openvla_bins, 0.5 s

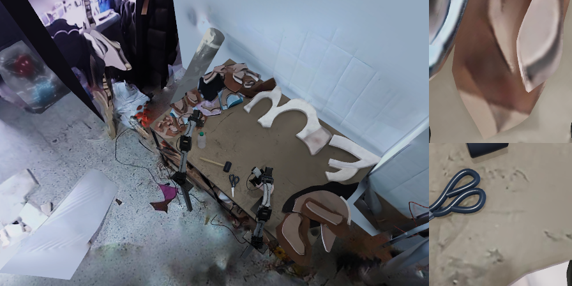R 324 277 2470, -49 -5 87, 67 -66 34, 98. L -166 -181 2831, 6 7 100, 99 10 -6, 97. Camera 2525, 0 -45 -89

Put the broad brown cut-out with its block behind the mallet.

128 128 128 128 128 128 255 128 137 147 112 126 130 255
